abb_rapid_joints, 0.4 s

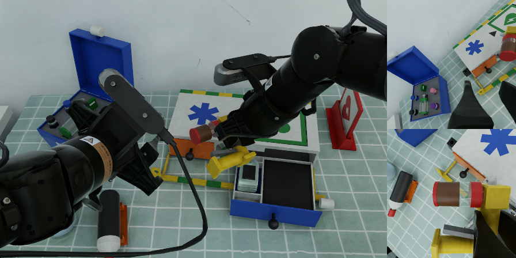R joints 32 105 -82 19 49 -14, 350 -26 149, 24 42 -88, 53 -81 -24, 20. L joints -40 74 -44 61 23 -40, 316 114 210, 79 -25 -55, -55 -68 -48, 41. Camera 10 22 557, 66 3 -75, 0 -100 -4
T_ROB_R: MoveAbsJ [31.8,105.3,-81.7,19.0,49.3,-14.0], vmax, fine, tool0;
T_ROB_R: g_MoveTo 19.8;
T_ROB_L: MoveAbsJ [-40.3,73.9,-44.1,60.8,23.0,-40.1], vmax, fine, tool0;
T_ROB_L: g_MoveTo 40.9;

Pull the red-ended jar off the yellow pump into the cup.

T_ROB_R: MoveAbsJ [32.6,109.4,-86.7,30.6,47.6,-31.8], vmax, fine, tool0;
T_ROB_R: g_MoveTo 0.0;
T_ROB_L: MoveAbsJ [-41.1,75.4,-43.8,64.3,21.6,-43.5], vmax, fine, tool0;
T_ROB_L: g_MoveTo 42.0;
